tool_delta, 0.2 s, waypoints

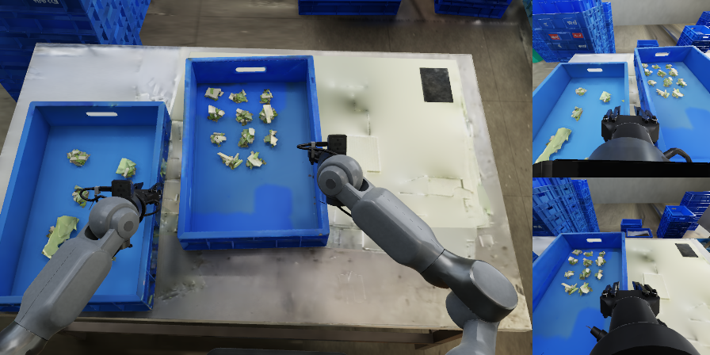R 153 1101 631, -3 74 67, 100 0 4, 42. L -308 1101 517, 0 74 67, 100 0 0, 43. Camera 1243, 0 90 44, 100 0 0

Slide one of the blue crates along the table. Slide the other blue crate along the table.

R493502511500500500495 L492500510500500500494
